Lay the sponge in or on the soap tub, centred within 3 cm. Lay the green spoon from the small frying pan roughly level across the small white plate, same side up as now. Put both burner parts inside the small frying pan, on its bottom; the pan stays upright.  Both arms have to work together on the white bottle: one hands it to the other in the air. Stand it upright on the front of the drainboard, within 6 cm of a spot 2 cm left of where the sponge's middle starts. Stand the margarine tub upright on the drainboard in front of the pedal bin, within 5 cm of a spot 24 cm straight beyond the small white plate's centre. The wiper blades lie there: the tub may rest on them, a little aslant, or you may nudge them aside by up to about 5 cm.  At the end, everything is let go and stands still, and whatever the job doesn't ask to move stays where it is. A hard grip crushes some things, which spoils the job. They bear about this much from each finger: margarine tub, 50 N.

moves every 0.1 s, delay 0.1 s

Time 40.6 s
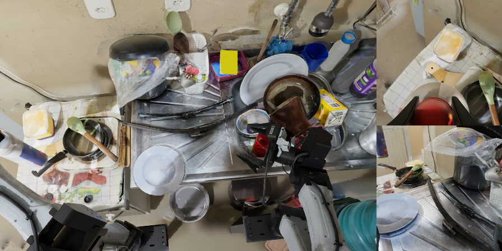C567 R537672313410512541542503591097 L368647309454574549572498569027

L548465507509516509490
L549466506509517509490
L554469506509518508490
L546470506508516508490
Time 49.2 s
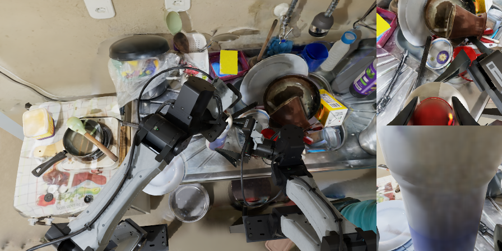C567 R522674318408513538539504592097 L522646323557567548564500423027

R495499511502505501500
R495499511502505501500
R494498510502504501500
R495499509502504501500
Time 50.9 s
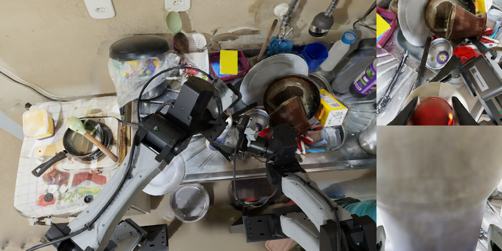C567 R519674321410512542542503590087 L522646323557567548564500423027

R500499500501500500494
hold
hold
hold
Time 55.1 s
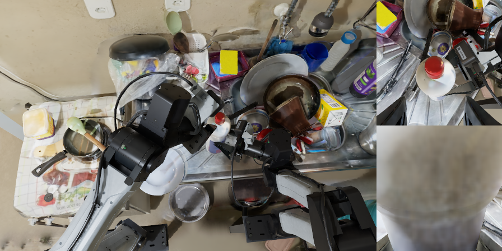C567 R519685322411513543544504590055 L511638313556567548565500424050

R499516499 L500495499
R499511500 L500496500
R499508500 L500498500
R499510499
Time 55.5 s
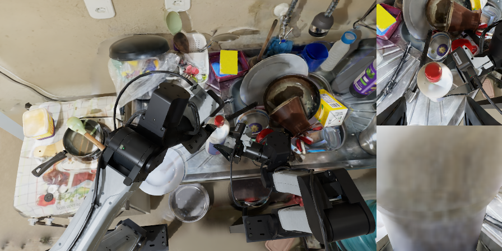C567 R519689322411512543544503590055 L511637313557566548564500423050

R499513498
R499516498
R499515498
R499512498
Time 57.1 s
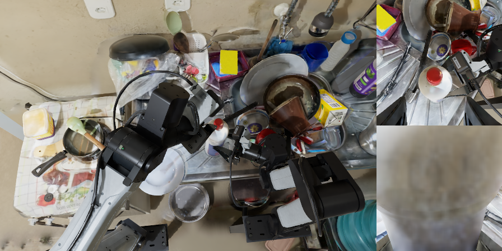C567 R519692322410512542543502590055 L511637313557566548564500423050

R500507500
R500507500
R501507500497501500490
R501507500496502499490
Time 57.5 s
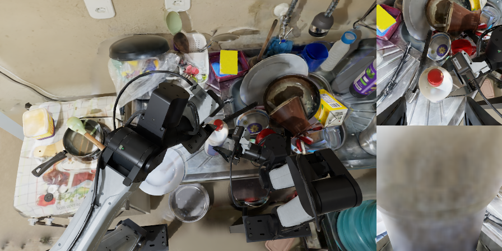C567 R518692322410510541542500591055 L511637313557566548564500423050

R501507500496502499490
R502507500496502499490
R502507500496502499490
R502507500496502499490
R501507500496502499490
R501507500496502499490
R502507500496502499490
R501507500496501499490
R501507500496501499490
R501507500496501499490
R501506500496501500490
R501506500496501500490
R501506500496501499490
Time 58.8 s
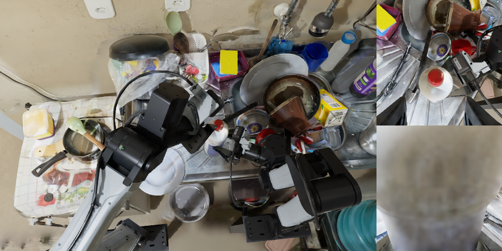C567 R518692322410510542542500591055 L511637313557566548564500423050

R501506499496501499490
R501506499497500499490
R500505499
R500505499
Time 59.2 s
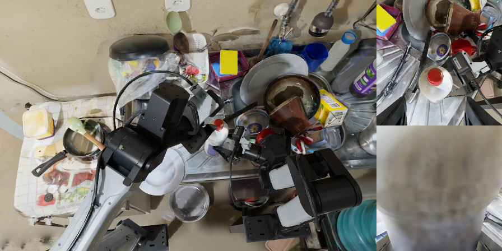C567 R518692322410510542542501591055 L511637313557566548564500423050

R500505499
R500505499498500500540 L496502501500498500500
R500505499498500500540 L492504502499496500500
R500504499498500500536 L481510504498491500500
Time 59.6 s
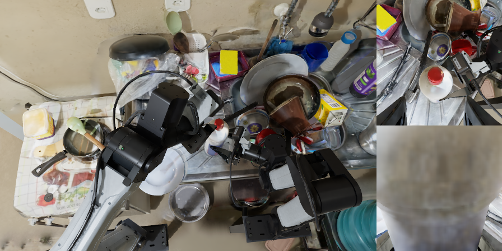C567 R519694321410513542543504590076 L510637313557566549565500424050

R499493503504499501506 L471516505496486500500
R501488503506499501500 L463521508495482501500
R503487502506499501500 L461521510495480500500
R504487501506499501500 L466520509496482500500
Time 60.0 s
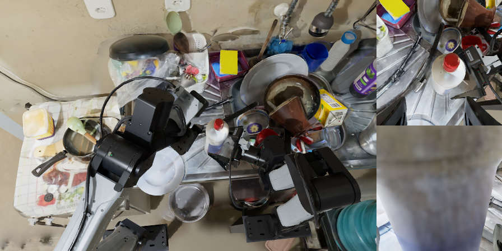C567 R519697321411516542544507590097 L501640314551567553574498432050

R510484496506498501500 L466521510496481500500
R516483493506498502500 L464520511496480500500
R516484490505497502500 L469517510496482500500
R517484487503497500500 L467518510496482500500
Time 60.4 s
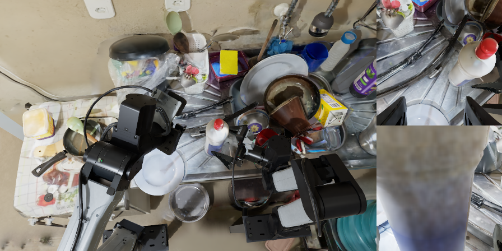C567 R523694321412514545546505589097 L489646316540570559585495448050

R520480485501497498500 L465519510496481500500
R520480486501497498500 L466519509496482500500
R521480488496499495500 L465519509496482500500
R522480493491500493500 L464519510496482500500
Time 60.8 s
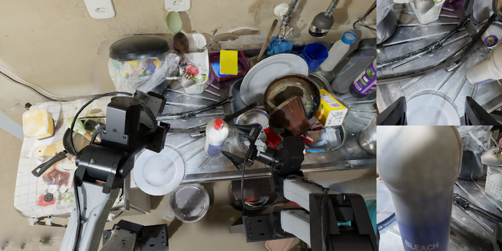C567 R529688320414513549549500587097 L479650318530573562593493463050

R520476496491501493500 L468519509497483501500
R518477495490502492500 L466520508496482501500
R517484493486503492500 L464520508496481501500
R516484494488503493500 L464518508497482500500
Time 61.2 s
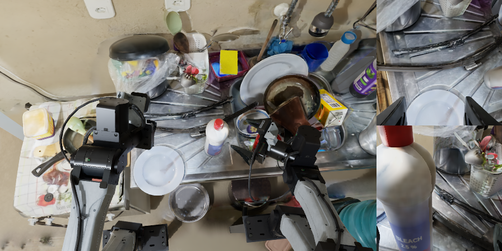C567 R537679321418524552554499584097 L468656320518575563598492482050

R514483496492503494500 L463520509496482501500
R510488495494503495500 L463522509496481500500
R507490496496502496500 L467521509496483501500
R505489498 L466524510494482501500
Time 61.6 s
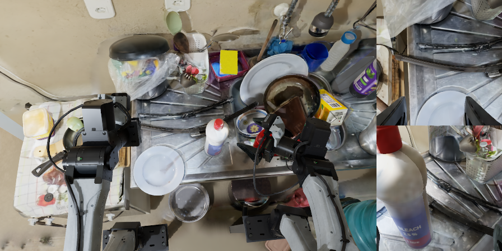C567 R541676321422535552557505582097 L456659322506577564600491501050

R503487499 L463526511493481501500
R503487500504500499500 L464526510494482500500
R502486502505500500500 L462528510494481500500
R502484503506500500500 L462530510494481500500
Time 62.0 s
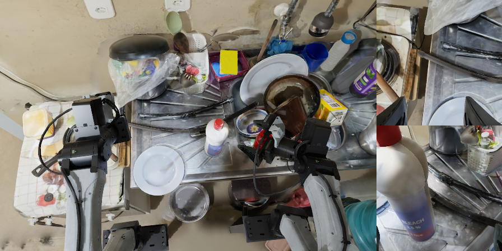C567 R542677320423538551558507581097 L446664324497579561598491517050

R502484503506500500500 L466528510494483501500
R502485503506500500500 L466531510494483501500
R501489501504499500500 L465533511494482501500
R499495500 L462535511494481501500
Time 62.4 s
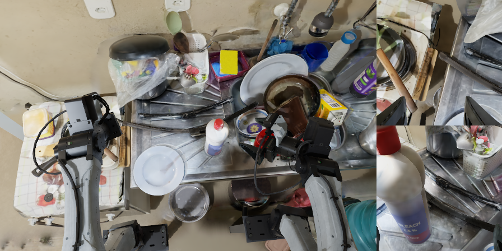C567 R543674321424537553559503581097 L435670326486582556593492535050

R498497499 L462538511494481501500
R498499499 L462539511494481501500
R498499499 L463539511494481501500
R498500499 L463539511494481501500
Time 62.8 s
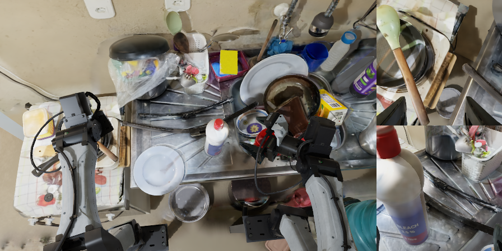C567 R543674321424536554558502581097 L425678329478584549587494549050

L463539511495481501500
L465536510495482501500
L472527508497485502500
L475522508497487502500
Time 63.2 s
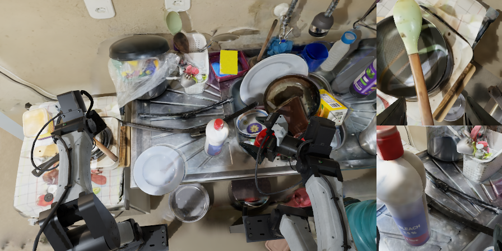C567 R543673321423536553558502582097 L415689332471587540577496564050

L477516508498488503500
L478516508498489502500
L481515506498490502500
L483513505498492502500
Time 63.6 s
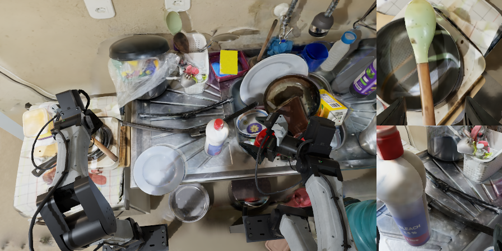C567 R543673321423536553557503582097 L409695334467588535569497572050

L485511505497493502500
L488509504497494502500
L489510503497495502500
L489512501497495502500
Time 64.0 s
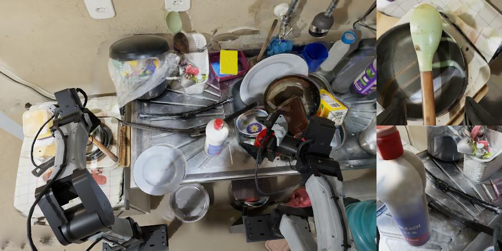C567 R543673321423536553557503582097 L406697335465588533566498575050

L488513501497494501500
L488513502497494501500
L490510502497495501500
L493508501497496502500
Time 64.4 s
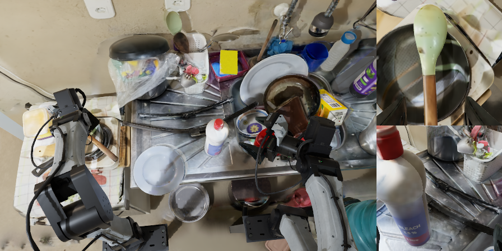C567 R543673321423536553557503582097 L404698335465588532564498577050

L494507500497497502500
L495508500497497502500
L495508500497497502500
L496507500497498501500
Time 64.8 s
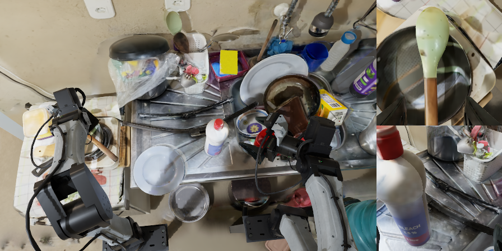C567 R543673321423536553557503582097 L403699336464588531563499578050

L498504500
hold
hold
hold
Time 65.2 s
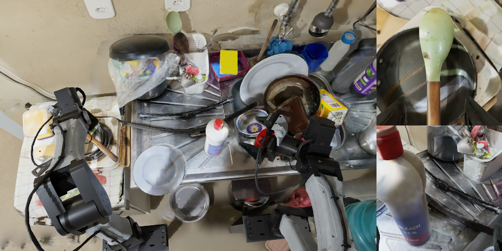C567 R543673321423536553557503582097 L402700336462588529561501579050

L502501499
L502501499
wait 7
L500506499500500500496
L500511499
L499524499502500502495
L498534499503499503500
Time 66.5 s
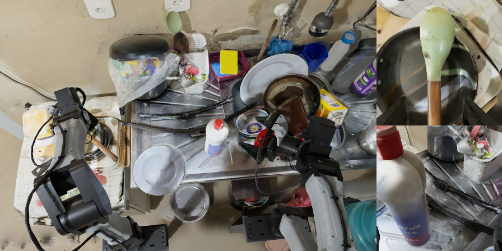C567 R543673321423536553557503582097 L402701336462588528561501579046

L499533498502499503500
L497528501503499504500
L495520504505499504500
L496519504505499504500
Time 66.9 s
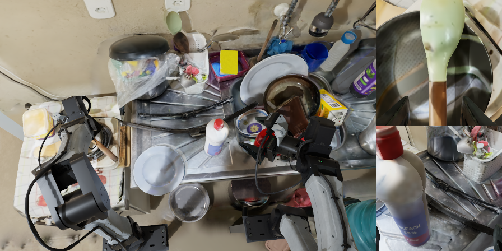C567 R543673321423536553557503582097 L402710334461588527561503579045

L497516503504499503500
L497514502503500502500
L498512501503500502500
L499514500
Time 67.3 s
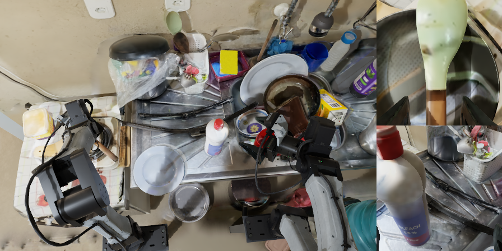C567 R543673321423536553557503582097 L401715335459586529560501580045

L500515499
L500514498
L500513498
L500513498
